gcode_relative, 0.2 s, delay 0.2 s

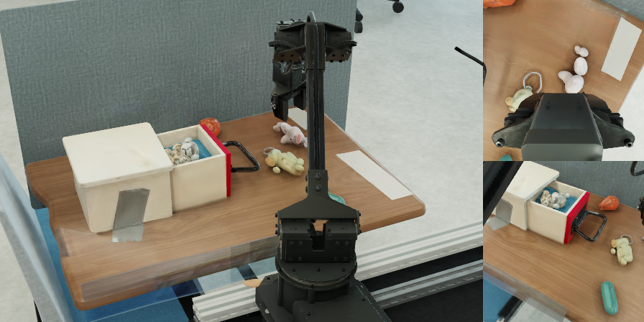R 437 -155 85, 12 -5 -99, 44 -89 9, 46. Camera -651 341 725, 79 -29 -53, -34 -94 1

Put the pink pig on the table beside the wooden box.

G91 G1 X8.7 Y-3.0 Z-2.1 A-0.1 B-0.8 C-1.1 S45.5
